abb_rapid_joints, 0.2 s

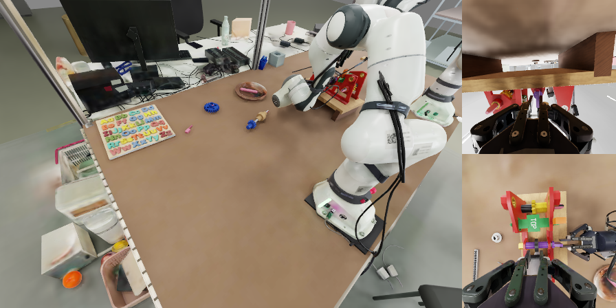R joints 3 21 44 -102 -15 115 -118, 445 -93 220, -7 -2 -100, 14 99 -3, 25. L joints -31 44 3 -112 -111 97 -19, 454 0 123, -10 -99 2, 99 -10 6, 18. Camera 4 1086 669, 47 -45 -76, -62 -78 7
T_ROB_R: MoveAbsJ [3.3,20.5,44.4,-101.7,-14.8,114.6,-118.1], vmax, fine, tool0;
T_ROB_R: g_MoveTo 25.2;
T_ROB_L: MoveAbsJ [-30.7,43.9,3.0,-112.0,-111.3,96.6,-19.1], vmax, fine, tool0;
T_ROB_L: g_MoveTo 18.3;

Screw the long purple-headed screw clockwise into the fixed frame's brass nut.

T_ROB_R: g_MoveTo 24.6;
T_ROB_L: MoveAbsJ [-31.2,43.7,3.2,-110.8,-110.2,98.3,-21.3], vmax, fine, tool0;
T_ROB_L: g_MoveTo 18.7;
